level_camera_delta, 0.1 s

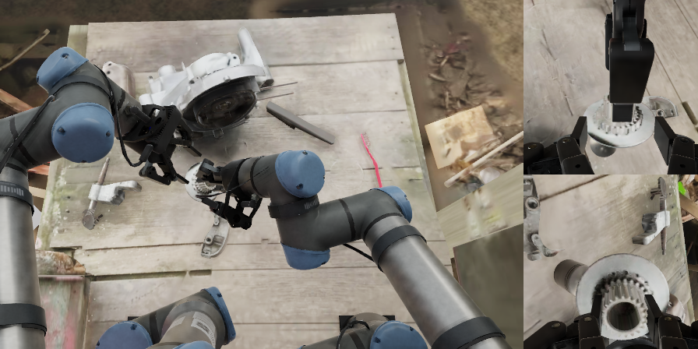R -117 774 274, -60 77 22, -72 -64 26, 38. L -151 725 290, 51 84 -19, -34 -1 -94, 61. Camera 979, 0 94 35, 100 0 0

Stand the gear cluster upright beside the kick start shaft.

R500500500500500500462 L514518494501501500499
